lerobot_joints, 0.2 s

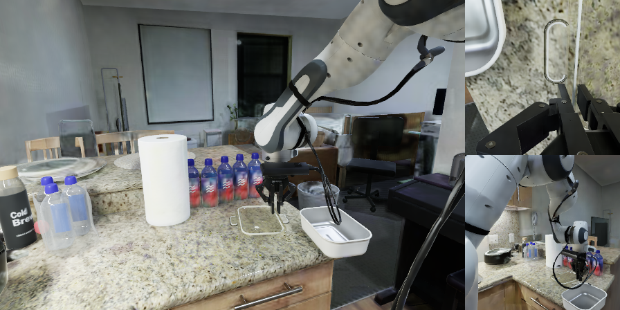R joints -17 30 14 -109 -10 137 27, 620 -36 47, -2 1 -100, 40 92 0, 16. Camera 11 424 414, 87 -44 -23, -45 -89 -2
{"j1.pos": -17.0, "j2.pos": 29.9, "j3.pos": 14.4, "j4.pos": -109.4, "j5.pos": -9.5, "j6.pos": 137.3, "j7.pos": 27.2, "grip.pos": 18}

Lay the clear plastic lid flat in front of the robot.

{"j1.pos": -18.5, "j2.pos": 33.6, "j3.pos": 14.0, "j4.pos": -105.1, "j5.pos": -11.2, "j6.pos": 137.5, "j7.pos": 20.9, "grip.pos": 0}
